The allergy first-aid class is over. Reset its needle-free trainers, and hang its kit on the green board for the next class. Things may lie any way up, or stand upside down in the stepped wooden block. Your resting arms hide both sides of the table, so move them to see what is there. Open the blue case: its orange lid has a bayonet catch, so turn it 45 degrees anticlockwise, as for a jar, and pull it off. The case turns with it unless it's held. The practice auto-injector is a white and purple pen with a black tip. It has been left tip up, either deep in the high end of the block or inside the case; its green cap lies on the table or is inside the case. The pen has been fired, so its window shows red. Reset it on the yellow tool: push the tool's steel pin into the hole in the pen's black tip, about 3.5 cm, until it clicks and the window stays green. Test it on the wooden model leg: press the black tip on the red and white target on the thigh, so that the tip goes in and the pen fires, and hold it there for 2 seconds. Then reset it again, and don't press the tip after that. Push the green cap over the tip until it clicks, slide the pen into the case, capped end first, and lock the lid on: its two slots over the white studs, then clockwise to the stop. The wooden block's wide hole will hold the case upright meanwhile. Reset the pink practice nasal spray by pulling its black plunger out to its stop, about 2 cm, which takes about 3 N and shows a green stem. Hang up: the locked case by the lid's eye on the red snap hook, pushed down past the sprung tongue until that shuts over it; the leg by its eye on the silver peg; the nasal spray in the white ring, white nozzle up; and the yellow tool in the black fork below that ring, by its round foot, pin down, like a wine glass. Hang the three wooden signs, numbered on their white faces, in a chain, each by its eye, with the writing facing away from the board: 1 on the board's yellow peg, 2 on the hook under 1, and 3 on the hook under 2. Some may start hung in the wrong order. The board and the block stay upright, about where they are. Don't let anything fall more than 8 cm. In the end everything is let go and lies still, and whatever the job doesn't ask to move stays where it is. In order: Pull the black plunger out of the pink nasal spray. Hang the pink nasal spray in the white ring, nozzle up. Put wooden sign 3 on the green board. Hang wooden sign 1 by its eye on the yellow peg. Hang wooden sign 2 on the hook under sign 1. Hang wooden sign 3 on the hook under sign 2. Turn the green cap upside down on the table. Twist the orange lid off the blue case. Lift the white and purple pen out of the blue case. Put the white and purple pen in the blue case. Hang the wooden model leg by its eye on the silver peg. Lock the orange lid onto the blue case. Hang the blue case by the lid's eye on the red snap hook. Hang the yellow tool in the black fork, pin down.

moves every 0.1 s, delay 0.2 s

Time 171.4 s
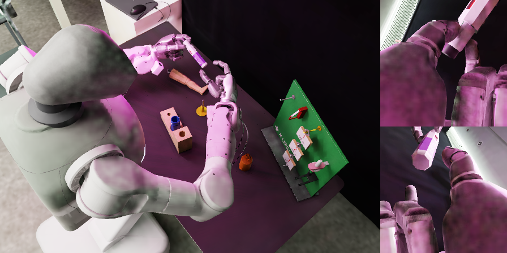C559 R517725448434502575425497434054e512713321 L496718472570457443570522568015e379731437

R495500505498499502500
R497500504
R497500504498499502487
R497500504498499502487
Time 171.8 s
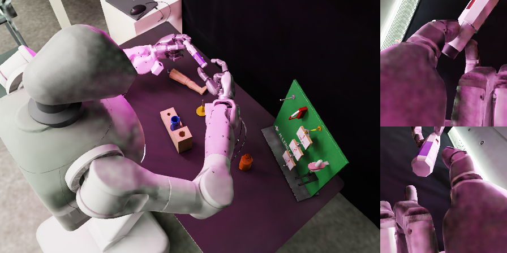C559 R515724450433502574426493433054e512713323 L496718472570457443570522568015e379731437

R497500503e497505502
R497500503499499501500e496505502
R497501503
R497500503498499501500
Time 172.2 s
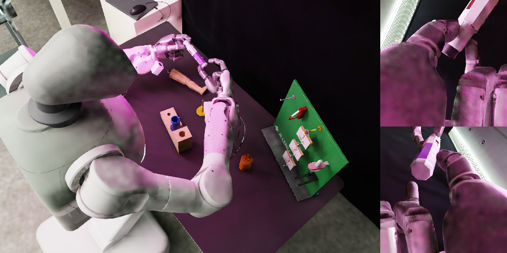C559 R514724452432502573427490432040e511714324 L496718472570457443570522568015e379731437

R497500503
R498500502499499501500
R498501502
R498500503499500501500
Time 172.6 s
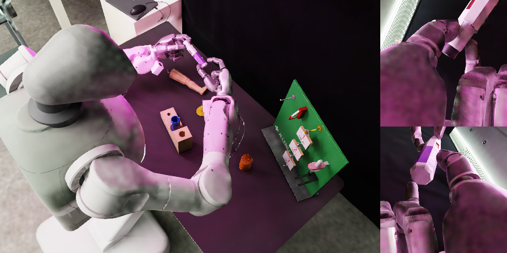C559 R513724453431503572428488432040e511714325 L496718472570457443570522568015e379731437

R498500503498500502500
R497500503
R497500503499499501500
R498500503
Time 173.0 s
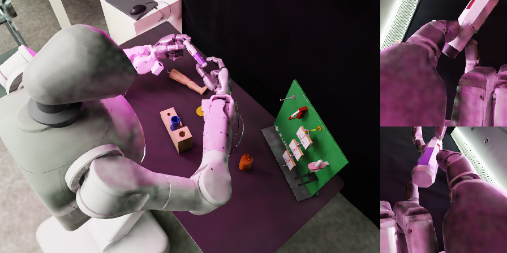C559 R512724454431503572428485432040e511714326 L496718472570457443570522568015e379731437

R499500501499499500460
R499500500500500500460
R500501500500500500481
R500501500500500500481
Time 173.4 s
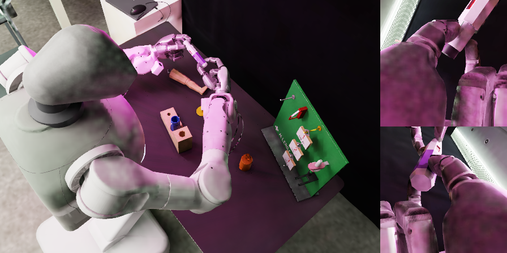C559 R511724454430503572429484431021e511714326 L496718472570457443570522568015e379731437

R500500500500500500481
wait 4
L500500500500500500540
L500500500500500500540
L500500500500500500531
L500500500500500500509
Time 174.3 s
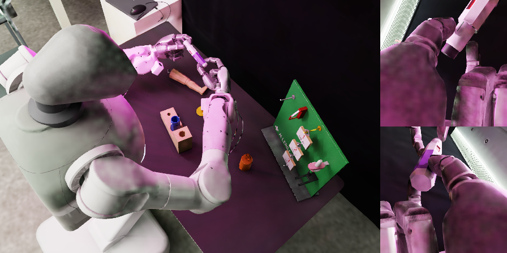C559 R511724454430503572429484431021e511714326 L496718472570457443570522568035e379731437

hold
hold
hold
hold
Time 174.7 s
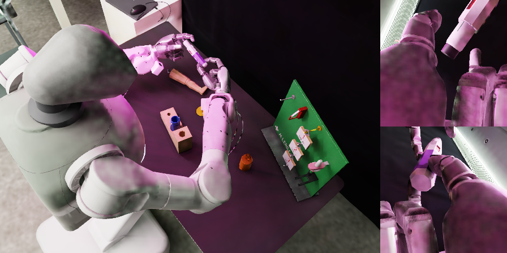C559 R511724454430503572429484431021e511714326 L496718472570457443570522568054e379731437

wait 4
L492505507e497499502
L477514519e490496504
L475516521e489496504
L488508510e495498502
L497501502
hold
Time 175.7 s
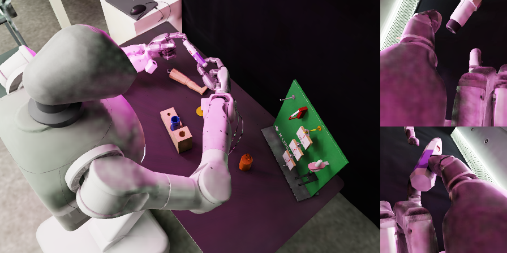C559 R511724454430503572429484431021e511714326 L489722478570457443570522568054e376730438

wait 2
R505494499498498495490e505493500
R519481495494494482490e515476498
R538467488488493470490e524458495
R554460481484496464490e524448491
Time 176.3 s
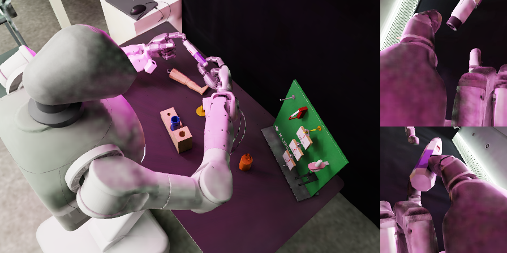C559 R515721453428515568431490428021e514708326 L488722478570457443570522568054e376730438

R557461477484500467490e519452489
R540473481489502479490e510469491
R516489492496501493490e503489496
R502498499
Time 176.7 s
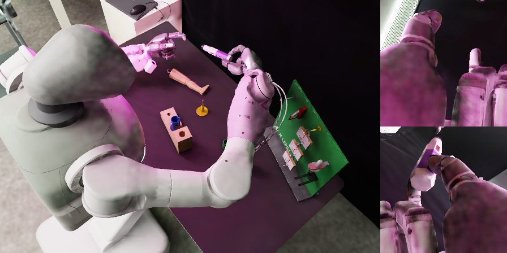C559 R534707446442557558432505427021e521693323 L488722478570457443570522568054e376730438

hold
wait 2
R491506503497498497490e500498503
R470523509488492489490e500493513
R451541512478486478490e499485525
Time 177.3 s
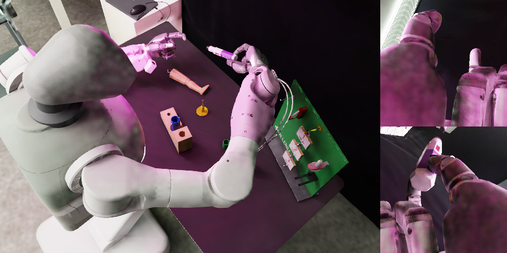C559 R536706445444561556432506427021e522689324 L488722478570457443570522568054e376730438

R447550507471484467490e497477533
R459550498470484459490e495472535
R478541491473485455490e492470534
R496526489478488455490e490472530
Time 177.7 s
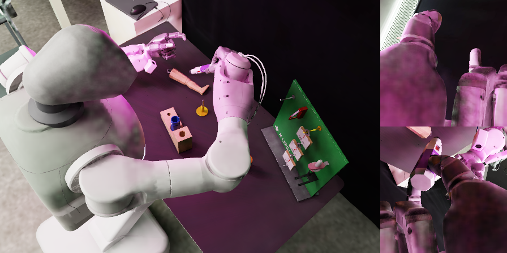C559 R517725447469593518450500414021e521682334 L488722478570457443570522568054e376730438

R506512491485491462490e491477523
R506503495492494477490e494485513
R503500499498498492490e498494504
hold
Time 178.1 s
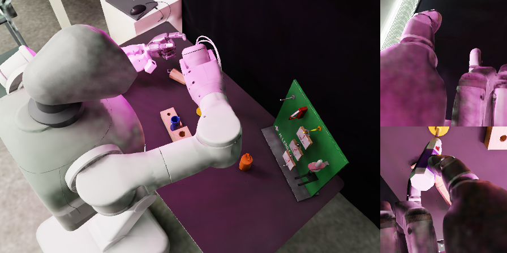C559 R515736443528595489464500407021e518672345 L488722478570457443570522568054e376730438

hold
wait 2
L503502497501501501500e501500501
L508506489504504505500e502498502
L515511479508508510500e503497505
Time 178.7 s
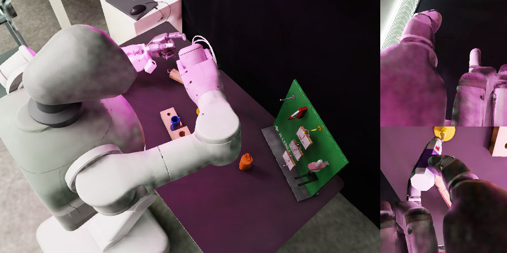C559 R516736443532594488465500406021e517671346 L488723478570457442570522568054e376730439

L519518472512511515500e505495507
L520525467516512519500e506494509
L518533466520513522500e507493510
L514541469523513524500e508491511
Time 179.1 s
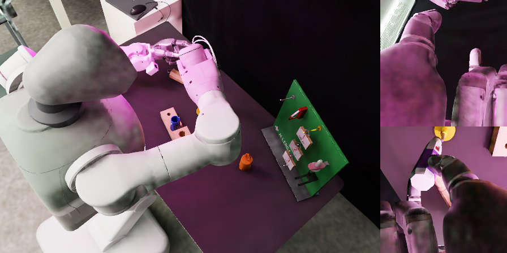C559 R516736443532594488465500406021e517671346 L495730467567480428574526562054e378728441

L508547477527511526500e508490512
L501550488530510527500e508489512
L495549501531508527500e508489512
L490545514533505526500e508488512
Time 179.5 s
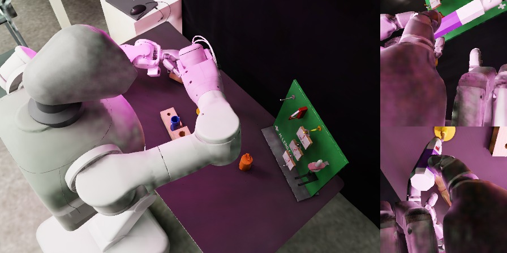C559 R516736443532594488465500406021e517671346 L500750456549534420574532559054e381724446

L486538527535503524500e506488511
L484528537535501522500e506488511
L484517542533499519500e505488510
L485507543530499515500e505489508
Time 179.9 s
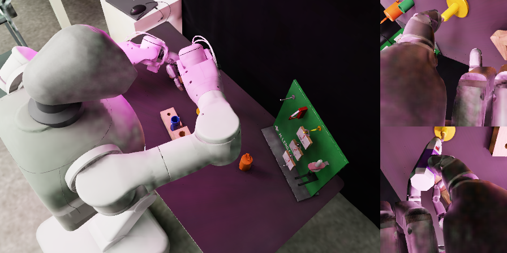C559 R516736443532594488465500406021e517671346 L494769464520584450566527571054e384719451

L487500541527499512500e504491507
L490495535522498509500e503492506
L493494526516498506500e502494504
L496496515510499504500e502497502
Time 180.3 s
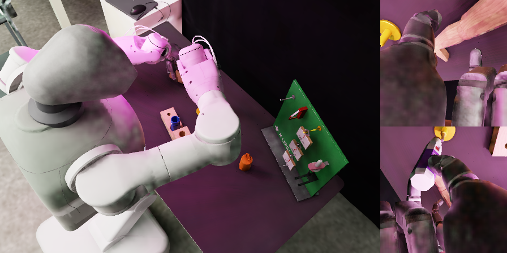C559 R516736443532594488465500406021e517671346 L488772482500600491560507580054e386715454

L499498505504500501500e501499501
hold
hold
hold
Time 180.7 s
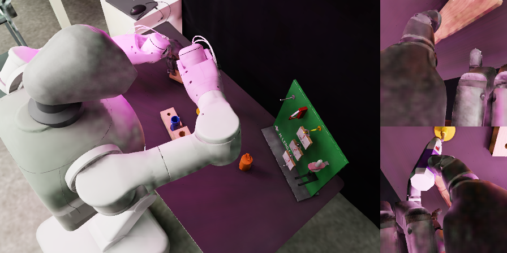C559 R516736443532594488465500406021e517671346 L486770487495600504559500581054e387713455

hold
R498500499
R497500499
R497500499
R497501499
R497501499
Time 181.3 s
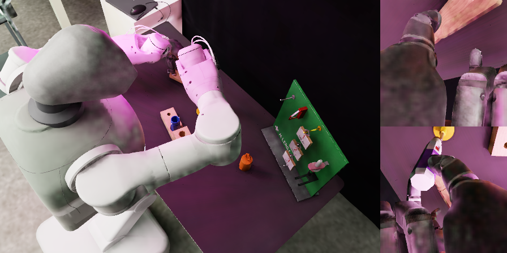C559 R515735443532594489465501406021e517671346 L486770487495600504559500581054e386713455

R497500500
R499502500
R499503500
R499503500
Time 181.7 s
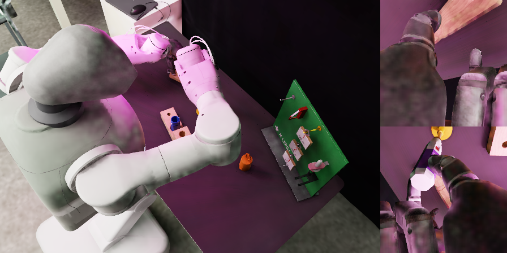C559 R514736443532594489465500406021e517671346 L486770487495600504559500581054e386713455

R499503500
R500502500
R500502500
R500504500
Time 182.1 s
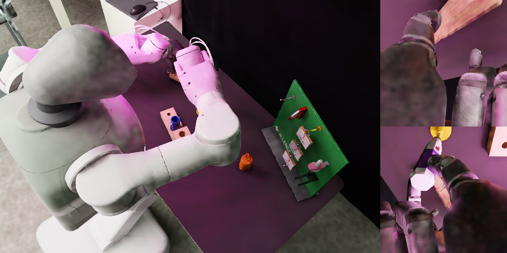C559 R514737442532594488465500406021e517672346 L486770487495600504559500581054e386713455

R500504500
R500503500
R500503500
R500503500
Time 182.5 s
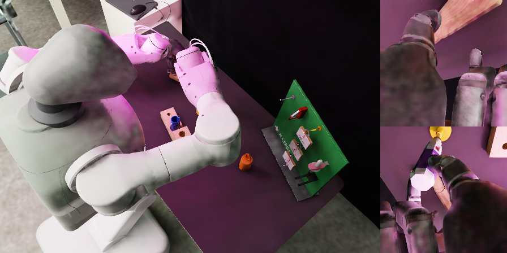C559 R514738442532594488465500406021e517672346 L486770487495600504559500581054e386713455

R500503501
R500503501
R500504500
R500502500
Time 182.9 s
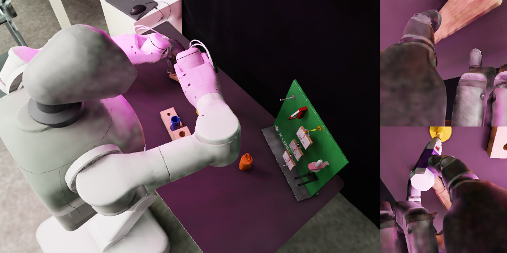C559 R514740442532594488465500406021e517673346 L486770487495600504559500581054e386713455

R500502500
R500503500
R500504500
R500504500
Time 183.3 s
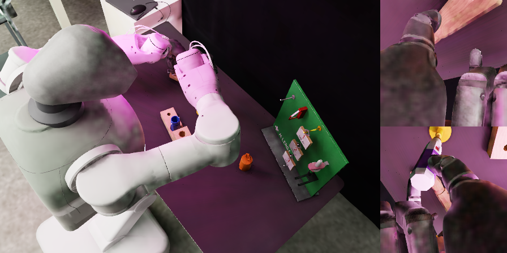C559 R514741442532594488465500406021e517673346 L486770487495600504559500581054e386713455

R500503500
R500503500
R500503500
R500503500
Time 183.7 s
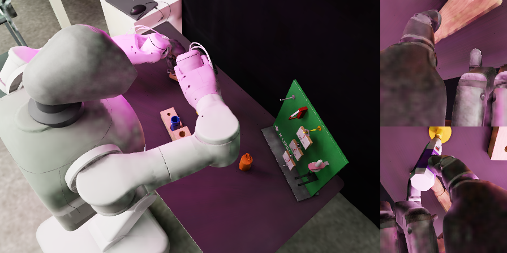C559 R514742442532594489465500406021e517674346 L486770487495600504559500581054e386713455

R500504500
R500504500
R500504500
R500503500
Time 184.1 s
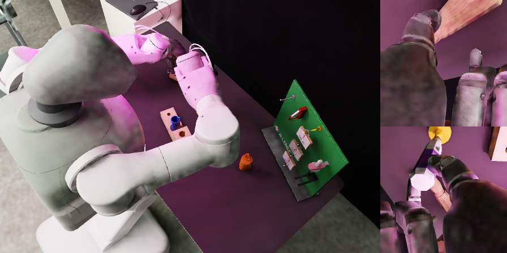C559 R514743442532594489465500406021e517675347 L486770487495600504559500581054e386713455

R500503500
R500503500
R500502500
R500502500
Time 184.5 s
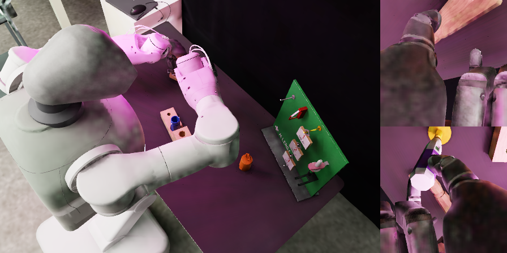C559 R514745442532594489465500406021e517675347 L486770487495600504559500581055e386713455

R500503500
R500502500
R500502500
R500502500
